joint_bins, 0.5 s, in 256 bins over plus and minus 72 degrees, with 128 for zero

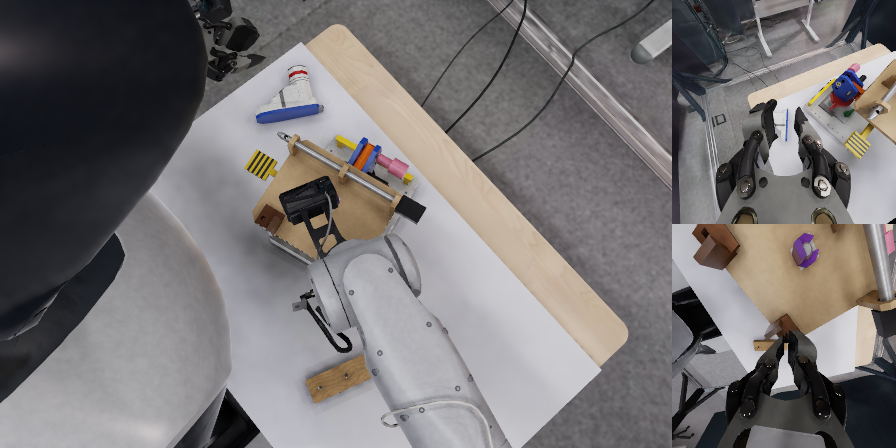R joints -31 -46 7 -125 -38 7 74, 271 -58 223, 12 27 -96, 96 -29 4, 4. L joints 8 -11 42 -118 15 21 25, 374 269 250, 80 -37 -47, -42 -91 0, 22. Camera 142 -192 1115, 17 20 -96, 76 -65 0

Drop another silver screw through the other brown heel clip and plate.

128 128 128 128 127 129 128 41 128 128 128 128 128 128 128 48
